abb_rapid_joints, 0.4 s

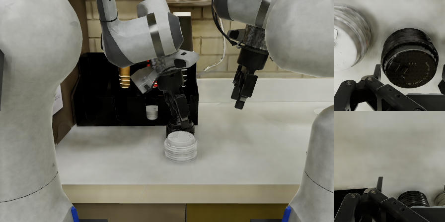R joints -10 0 13 -149 28 148 -107, 440 -179 102, 3 24 -97, -100 9 0, 87. L joints -27 12 -4 -145 -35 163 75, 426 -15 50, 6 -23 -97, 96 28 -1, 87. Camera -322 14 352, 94 1 -34, 1 -100 -1
T_ROB_R: MoveAbsJ [-9.8,-0.4,12.7,-148.8,28.0,148.2,-107.3], vmax, fine, tool0;
T_ROB_R: g_MoveTo 87.1;
T_ROB_L: MoveAbsJ [-26.8,11.5,-3.7,-145.0,-34.7,163.0,74.9], vmax, fine, tool0;
T_ROB_L: g_MoveTo 87.1;

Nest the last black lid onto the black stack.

T_ROB_R: g_MoveTo 87.6;
T_ROB_L: MoveAbsJ [-26.4,11.5,-4.3,-145.0,-35.9,163.0,77.4], vmax, fine, tool0;
T_ROB_L: g_MoveTo 87.6;
